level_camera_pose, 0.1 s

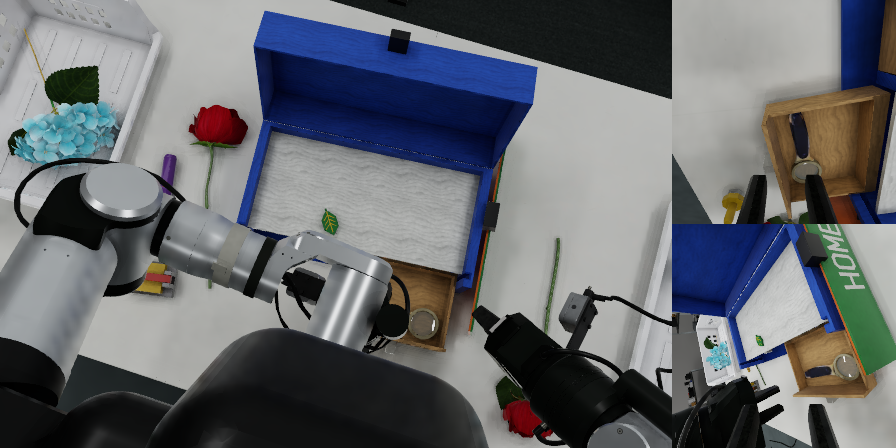R 201 856 34, -46 65 60, 51 75 -41, 37. L 38 946 46, 9 100 -2, 39 -2 92, 29. Camera 1071, 0 98 19, 100 0 0
R550714258454565560551575459037 L509736262509600498539498592029

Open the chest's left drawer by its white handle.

R550714258454565560551575459038 L501730260505600505551493586028
